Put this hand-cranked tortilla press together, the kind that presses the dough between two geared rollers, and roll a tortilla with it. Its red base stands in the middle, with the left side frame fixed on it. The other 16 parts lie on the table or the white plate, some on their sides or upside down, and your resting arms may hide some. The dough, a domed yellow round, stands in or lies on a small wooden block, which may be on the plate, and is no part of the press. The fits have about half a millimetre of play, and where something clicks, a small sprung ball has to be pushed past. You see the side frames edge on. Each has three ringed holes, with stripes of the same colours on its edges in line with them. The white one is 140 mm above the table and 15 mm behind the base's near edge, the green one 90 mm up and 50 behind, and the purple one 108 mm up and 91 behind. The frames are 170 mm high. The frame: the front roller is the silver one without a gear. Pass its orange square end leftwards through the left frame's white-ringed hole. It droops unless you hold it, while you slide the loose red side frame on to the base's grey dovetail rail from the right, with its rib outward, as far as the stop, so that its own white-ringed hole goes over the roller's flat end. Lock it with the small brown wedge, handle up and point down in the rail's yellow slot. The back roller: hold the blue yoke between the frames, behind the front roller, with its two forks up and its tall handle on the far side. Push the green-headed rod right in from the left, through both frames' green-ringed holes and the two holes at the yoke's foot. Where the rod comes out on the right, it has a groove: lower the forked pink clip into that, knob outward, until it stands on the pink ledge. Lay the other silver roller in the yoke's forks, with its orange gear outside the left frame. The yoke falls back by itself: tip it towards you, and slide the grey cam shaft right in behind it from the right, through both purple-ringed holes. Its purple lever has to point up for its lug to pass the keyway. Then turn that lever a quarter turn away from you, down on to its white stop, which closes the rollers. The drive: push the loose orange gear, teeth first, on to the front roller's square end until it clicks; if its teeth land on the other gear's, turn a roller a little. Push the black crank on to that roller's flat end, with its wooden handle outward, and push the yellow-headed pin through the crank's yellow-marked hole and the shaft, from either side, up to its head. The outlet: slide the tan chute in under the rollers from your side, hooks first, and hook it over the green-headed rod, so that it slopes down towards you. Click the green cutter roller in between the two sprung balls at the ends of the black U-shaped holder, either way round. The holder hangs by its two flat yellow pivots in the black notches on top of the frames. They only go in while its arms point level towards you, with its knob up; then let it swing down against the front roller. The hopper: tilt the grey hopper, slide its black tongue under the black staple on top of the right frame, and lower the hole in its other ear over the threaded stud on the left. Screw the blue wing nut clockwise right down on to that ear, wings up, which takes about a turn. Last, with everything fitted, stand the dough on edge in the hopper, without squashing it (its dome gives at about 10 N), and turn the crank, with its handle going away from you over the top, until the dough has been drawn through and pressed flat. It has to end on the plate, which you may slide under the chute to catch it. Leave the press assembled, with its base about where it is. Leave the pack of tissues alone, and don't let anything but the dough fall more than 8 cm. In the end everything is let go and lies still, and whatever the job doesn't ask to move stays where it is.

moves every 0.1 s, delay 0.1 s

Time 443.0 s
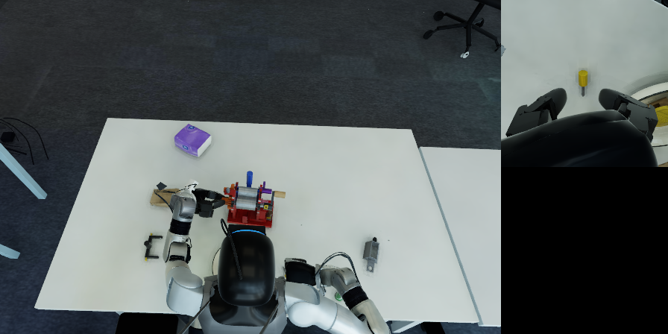C556 R535749316488594533406500466038e577706272 L481728370599501487509568573021e448723325

hold
hold
hold
hold
hold
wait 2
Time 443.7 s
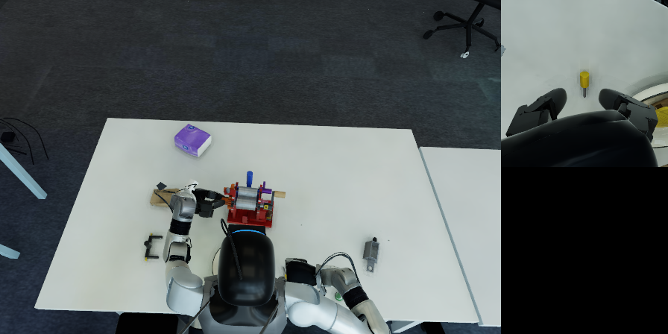C556 R536750316488594532406499467038e577706272 L481728370599501487509568573021e448723325

hold
hold
R499508501
R499514503
R499518503500501499500
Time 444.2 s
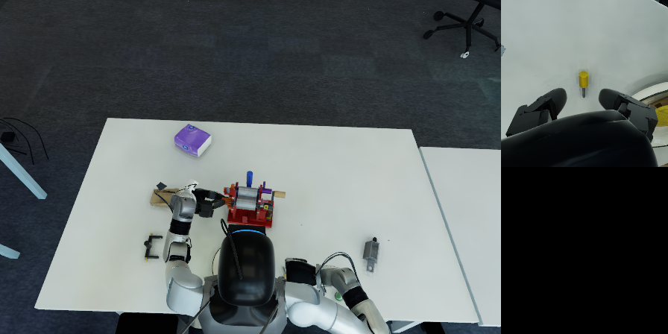C556 R535752317487594532405498468038e576707273 L481728370599501487509568573021e448723325

R499516501
R499513500
R500512501
R500511501
R500509502e501500506
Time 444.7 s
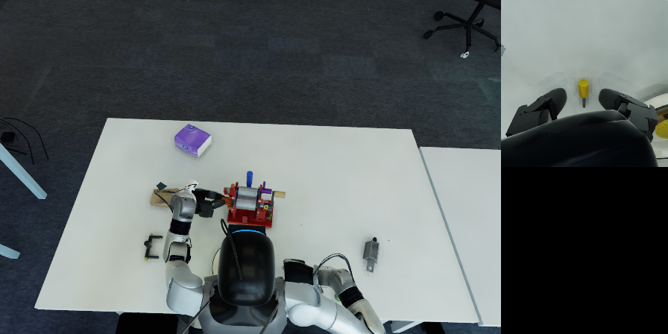C556 R535757318488594531405498469038e576710274 L481728370599501487509568573021e448723325

R499509501e502499506
R499509501
R498506501
R500504500
R500502500
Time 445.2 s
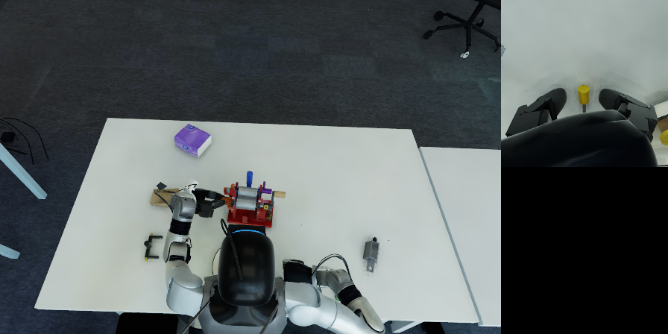C556 R535759318488594531405498469038e576711275 L481728370599501487509568573021e448723325

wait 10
R500501500
R500500500
hold
hold
hold
hold
hold
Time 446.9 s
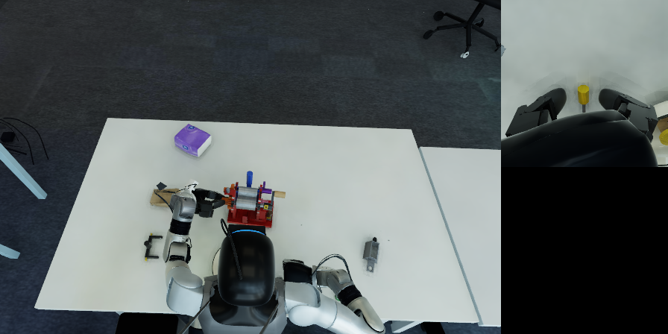C556 R535759318488594531405498469039e576711275 L481728370599501487509568573021e448723325

hold
hold
hold
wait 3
R500500500500500500460
R500500500500500500460
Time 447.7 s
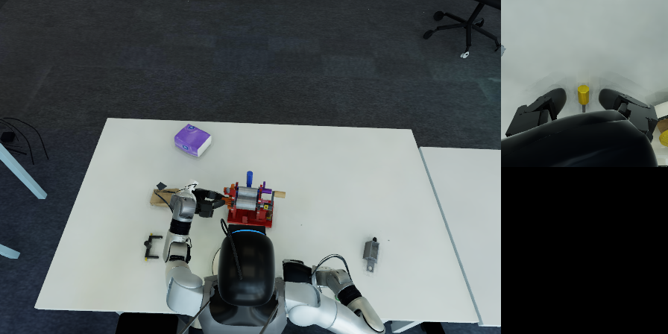C556 R535759318488594532405499468030e576711275 L481728370599501487509568573021e448723325

R500500500500500500473
R500500500500500500493
R500500500500500500494
R499500500500500500494
R499495500
R500490500
R499479500
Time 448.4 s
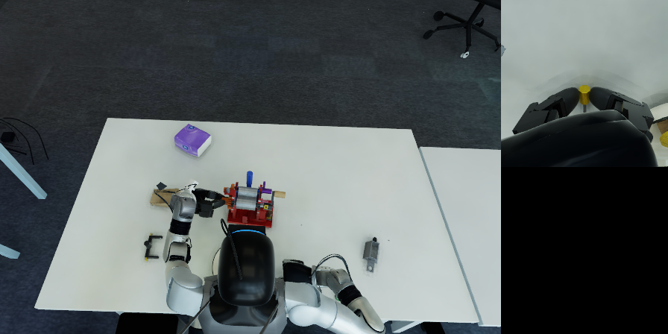C556 R535758318490594532405500468011e577709275 L481728370599501487509568573021e448723325

R498472501
R497467502
R497465503
R497475503
R497486503
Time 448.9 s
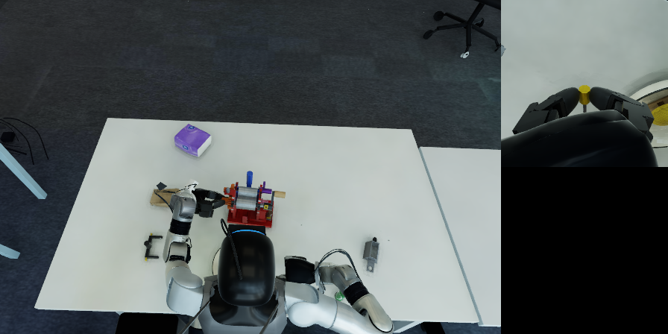C556 R535746318490594532405500468011e578702275 L481728370599501487509568573021e448723325

R498495502
R499498501
hold
hold
hold
hold
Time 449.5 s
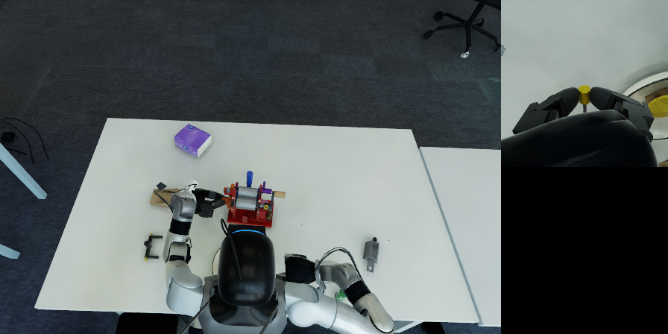C556 R535745318489594532405500468011e578701275 L481728370599501487509568573021e448723325

hold
hold
hold
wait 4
R498496504497504507494
R496493508495508514494
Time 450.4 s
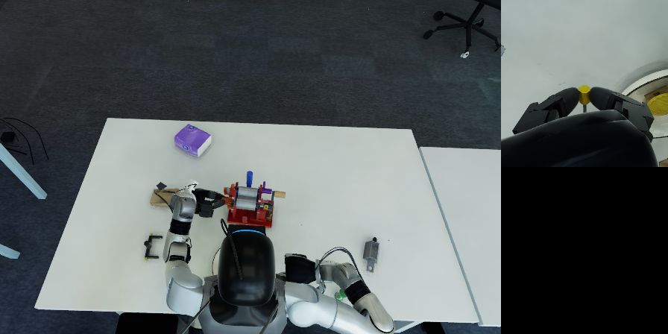C556 R535745319488594532405498469011e578701275 L481728370599501487509568573021e448723325

R494490511493511519494
R494489511492512520494
R494488512492512521494
R493487513492512521494
R493487513492512521494
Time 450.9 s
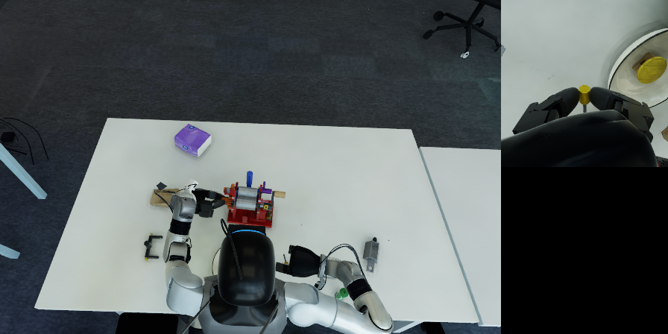C556 R533740324466590526406469486011e578703277 L481728370599501487509568573021e448723325

R493487513491512522494
R493487513491512522494
R492487514491511521494
R491487514491511521494
R492488514491511520494
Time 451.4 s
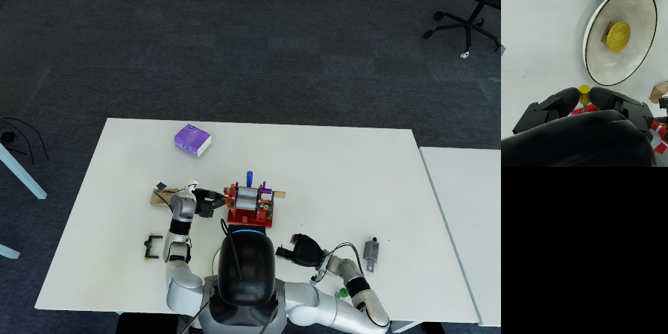C556 R529735330443579524420441506011e578707279 L481728370599501487509568573021e448723325

R491488513490511521494
R491488514490510520494
R490488514490510520494
R490488514490510520494
R489487514489510520494
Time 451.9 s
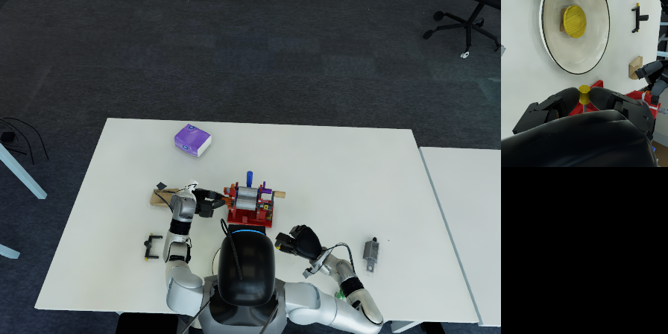C556 R526730337426562525444422528011e576713280 L481728370599501487509568573021e448723325

R488485514490509520494
R486484515489509520494
R486483515489508519494
R486480516488508519494
R486479517488508519494
